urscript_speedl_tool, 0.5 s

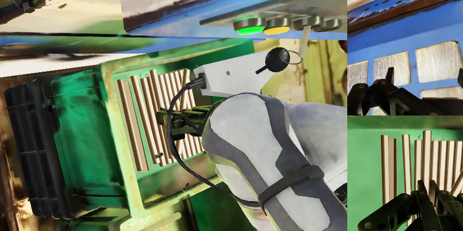R 619 683 119, -3 98 18, 95 -3 30, 11. L -155 408 97, 13 87 48, -98 3 22, 88. Camera 817, 67 73 13, 73 -68 0

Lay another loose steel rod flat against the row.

speedl(in_tool([-0.001, -0.001, 0.000, 0.00, 0.00, 0.00]), a=5) # right
rq_move(255) # right
speedl(in_tool([0.000, 0.000, 0.000, 0.00, 0.00, 0.00]), a=5) # left
rq_move(0) # left
